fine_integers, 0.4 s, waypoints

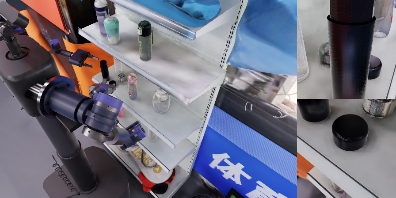R 405 133 480, 66 53 -53, 62 -78 0, 82. L 454 358 528, 45 -89 -13, -89 -45 1, 90. Camera -194 -886 1601, 47 47 -75, 71 -71 0
40507,13349,48006,-23587,-8257,-13098,8229,45362,35771,52828,16635,-10164,14541,9000

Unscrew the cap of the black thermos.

40406,13222,48168,-23601,-8200,-13093,8270,45254,35858,52937,16630,-10182,14537,9000
